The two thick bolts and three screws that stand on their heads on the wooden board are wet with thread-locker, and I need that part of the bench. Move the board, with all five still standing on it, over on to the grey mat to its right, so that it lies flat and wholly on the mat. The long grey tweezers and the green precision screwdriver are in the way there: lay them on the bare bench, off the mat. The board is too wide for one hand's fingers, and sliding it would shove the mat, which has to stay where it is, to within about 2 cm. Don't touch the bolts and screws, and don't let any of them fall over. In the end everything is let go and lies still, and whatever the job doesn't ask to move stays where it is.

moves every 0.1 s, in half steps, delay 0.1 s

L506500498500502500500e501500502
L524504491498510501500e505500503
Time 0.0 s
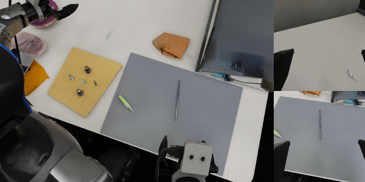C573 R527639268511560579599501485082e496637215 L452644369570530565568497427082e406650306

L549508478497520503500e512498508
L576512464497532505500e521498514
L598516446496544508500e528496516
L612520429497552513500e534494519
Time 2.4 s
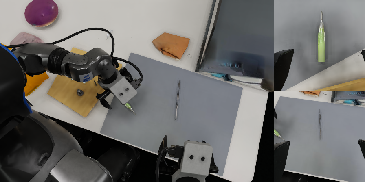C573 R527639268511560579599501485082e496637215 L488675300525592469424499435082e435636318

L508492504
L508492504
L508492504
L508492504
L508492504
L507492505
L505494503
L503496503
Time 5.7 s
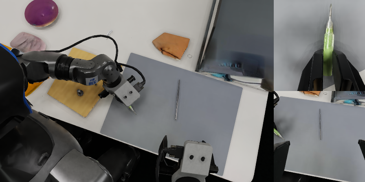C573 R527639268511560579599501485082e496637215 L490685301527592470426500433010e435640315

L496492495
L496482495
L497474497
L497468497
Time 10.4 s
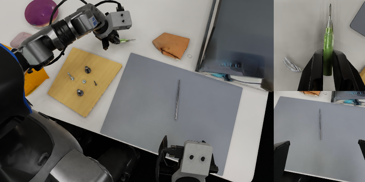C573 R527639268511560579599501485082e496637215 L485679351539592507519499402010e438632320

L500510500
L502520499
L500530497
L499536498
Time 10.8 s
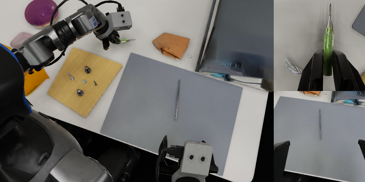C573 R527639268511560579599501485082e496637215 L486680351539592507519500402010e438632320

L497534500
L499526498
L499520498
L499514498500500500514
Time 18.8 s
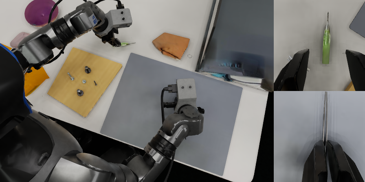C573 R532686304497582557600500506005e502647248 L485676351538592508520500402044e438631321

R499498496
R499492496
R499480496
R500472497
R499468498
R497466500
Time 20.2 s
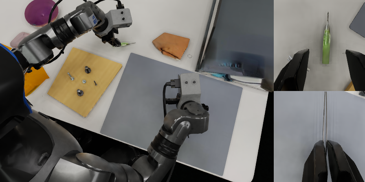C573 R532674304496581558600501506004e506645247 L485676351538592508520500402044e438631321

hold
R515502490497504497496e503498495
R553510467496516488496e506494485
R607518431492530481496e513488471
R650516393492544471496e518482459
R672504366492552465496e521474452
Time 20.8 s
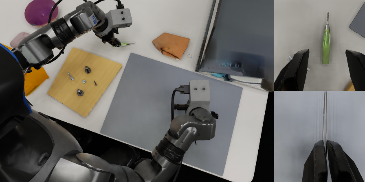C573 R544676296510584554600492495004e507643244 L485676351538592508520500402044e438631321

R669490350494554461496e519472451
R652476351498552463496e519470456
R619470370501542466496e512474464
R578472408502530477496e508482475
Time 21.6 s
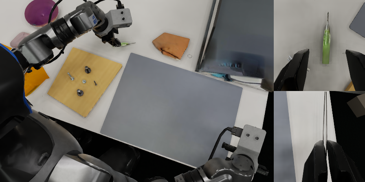C573 R578673265552577538584463460004e512637235 L485676351538592508520500402044e438631321

R502498490
R504498492
R504498492
R502498490
R504496492
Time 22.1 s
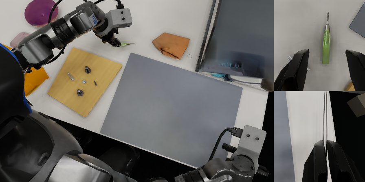C573 R579673264552577538584463460004e512637235 L485676351538592508520500402044e438631321

R502496493
R502496493
R504496492
R504496492
R504496492
R504502492
R504508492
R502518493
R501526494
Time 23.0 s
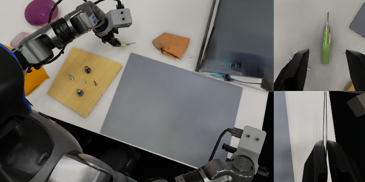C573 R579674264552577538584463460004e512637235 L485676351538592508520500402044e438631321

R500530497
R503530497
R502532496
R502534496
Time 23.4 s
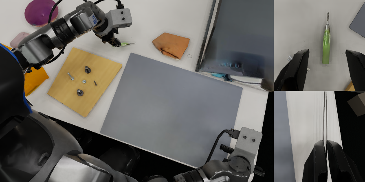C573 R579679264552576538583463459004e511638236 L485676351538592508520500402044e438631321

R500532497
R500528497
R499522496500502500507
R499518496
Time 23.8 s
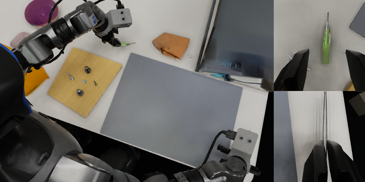C573 R579684264552576538583463459004e511639237 L485676351538592508520500402044e438631321

R500510497500500500514
R502504496499500498505
R502498496499500498508
R502494496
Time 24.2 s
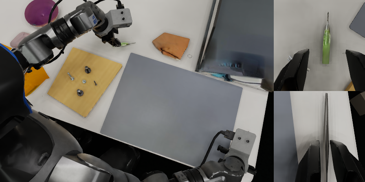C573 R578686264552576538584464459013e511639238 L485676351538592508520500402044e438631321

R502486496500500500507
R499478493
R501472492500502500512
R504466492499502498510
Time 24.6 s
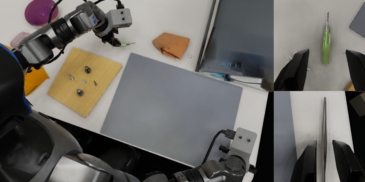C573 R578683264552576538584463459021e511639237 L485676351538592508520500402044e438631321

R504464492500502500517
R502464490500502500512
R501470492500502500512
R502476493502502499506
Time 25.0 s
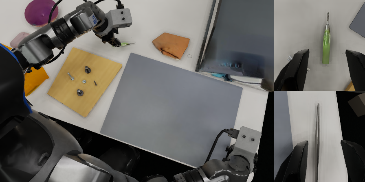C573 R579678264552577538584463460040e511638236 L485676351538592508520500402044e438631321

R502484493
R502492490
R502494490
R504496492
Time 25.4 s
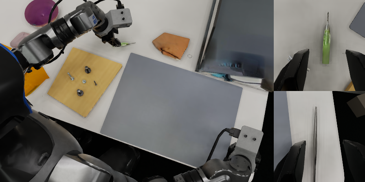C573 R579676264552576538584463459044e511638235 L485676351538592508520500402044e438631321

R504496492
R504496492
R502498493
R502498493
R502498493
R501500494
R501500494
R499500493
R499500493
R501500494
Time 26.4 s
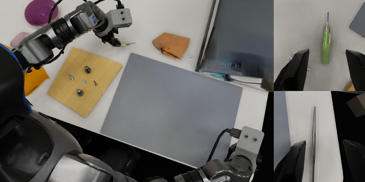C573 R579676264553576538583463459044e511638235 L485676351538592508520500402044e438631321

R502498496
R501500494
R501500494
R502498496
R502498496
R500500497
R500498497
R500498497
R500498497
hold
R501496502e502498499
R501488517502494496500e504496499
R498478542502484493500e508492501
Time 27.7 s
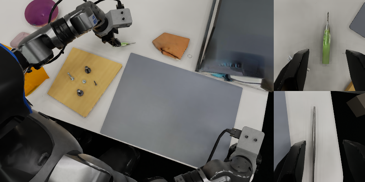C573 R579675264553576538583463459044e511637235 L485676351538592508520500402044e438631321

R493464570504472489500e513488503
R485456595508462488500e514482504
R471452614510456487500e517480505
R453452626511450488500e518476506
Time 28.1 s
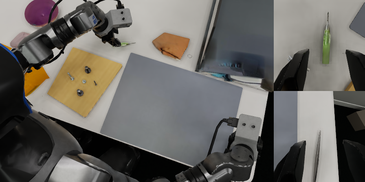C573 R578669276550572549587459471044e513635235 L485676351538592508520500402044e438631321

R431458631511444491500e519474505
R410466627510440497500e519470505
R391478617508440504500e519468505
R376492601506440511500e518466506
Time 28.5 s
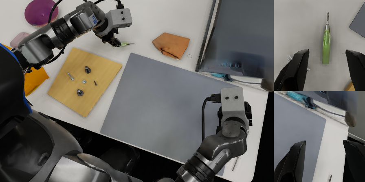C573 R566662297535566566589455498044e517630236 L485676351538592508520500402044e438631321

R365506581504444517500e517466505
R359518558499448524500e515464503
R359526532496454529500e514464501
R364532510492462535500e513464500
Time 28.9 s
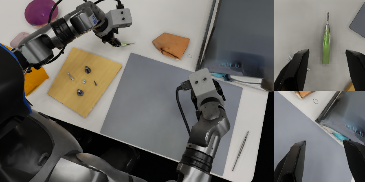C573 R544663309505568573589464529044e520624237 L485676351538592508520500402044e438631321

R373534490489472537500e509466498
R386534477486480540500e507468499
R400530466483488539500e506468498
R416526460483496537500e505472496
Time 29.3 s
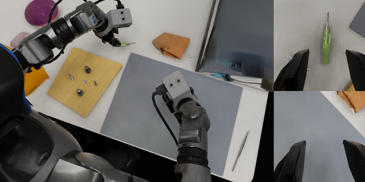C573 R522669307477572565587485547044e522617236 L485676351538592508520500402044e438631321

R432522457484502534500e503474495
R446518462486504530500e502478496
R459512469487506526500e502482499
R471508477490506519500e500488497
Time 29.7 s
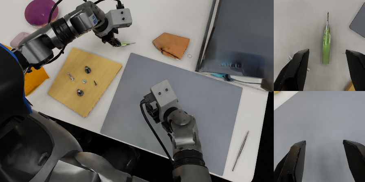C573 R510673299463573557587507548044e522613235 L485676351538592508520500402044e438631321

R484504487494506512500e500492497
R497500497499506506500e500496500
R504498502
R506496508
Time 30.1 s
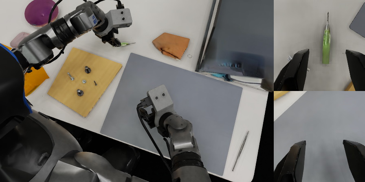C573 R506674295459573554588515546044e522611235 L485676351538592508520500402044e438631321

R506496508
R508498506
R508498506
R508498506
R508498506
R508498506
R508498506
R508498506
R508498506
R508498506
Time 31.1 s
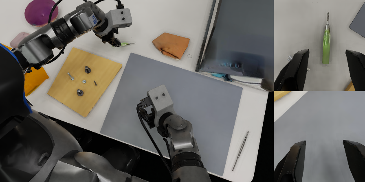C573 R507674296459573555588515545044e522611235 L485676351538592508520500402044e438631321

R504498505
R504498505
R504498505
R503498503
R503498503
R503498503
R503498503
R503498503
R503498503
R503498503
R503498503
R503500503
R498498504500500497508 L496498498500506500508
R493498503500500497508 L493498498500510500508
R480498501499498498521 L486494496501520502521
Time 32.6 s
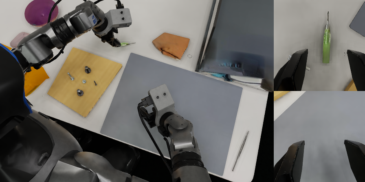C573 R507673296460573556588514545049e522611235 L485676351539592508519500402049e437630321

R472498500497498497517 L481494492500526503518
R476498499497498497510 L484496493500520503510
R473498499497498497514 L486498489500522503513
R473498499499498496513 L483496488500526503512
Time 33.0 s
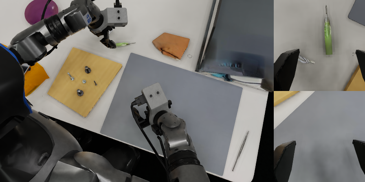C573 R503673297461574555588513545071e522611235 L482674351538592504507501400070e433630323

R467496498499498496507 L475494492501530502507
R465498498 L476494489500532503500
R463498496497498497500 L477494488500532503500
R463500496 L478494489500530503500
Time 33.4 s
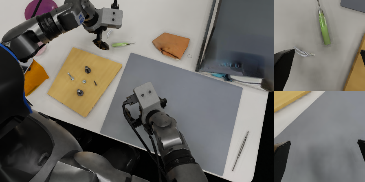C573 R499672297463575555589511545080e522611236 L478673351536593499490503401079e428629325

R461500496496496498500 L478492489501530502500
R461500496495498497500 L476494489500532503500
R462500495496498495500 L476494489498530501500
R461502493495498497500 L477496491498530501500
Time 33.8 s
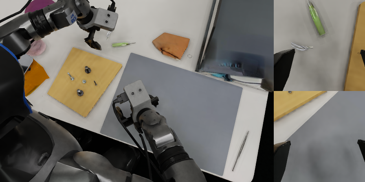C573 R493671298465576555589509546080e523612237 L473671349534594493472503404079e424628326

R461502493 L477494491498530501500
R462500495496496498500 L477496491500530503500
R461500493497496497500 L474496490500530503500
R459500494496496495500 L474496490500530500500
